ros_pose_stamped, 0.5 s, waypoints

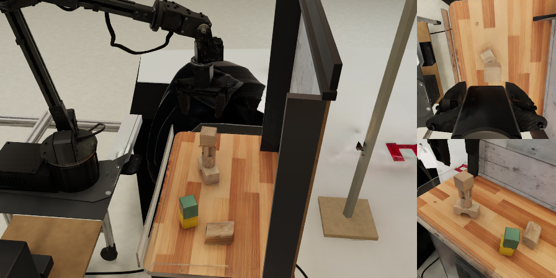R 242 70 169, 0 -1 -100, 100 -9 0, 56. Camera 301 -599 613, -6 79 -61, 100 7 1
pose: {position: {x: 0.2422, y: 0.0699, z: 0.1692}, orientation: {x: 0.739, y: 0.673, z: -0.003, w: 0.005}}
gripper: {position: 0.0556}

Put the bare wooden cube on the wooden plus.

pose: {position: {x: 0.2419, y: 0.0709, z: 0.1703}, orientation: {x: 0.739, y: 0.674, z: -0.002, w: 0.005}}
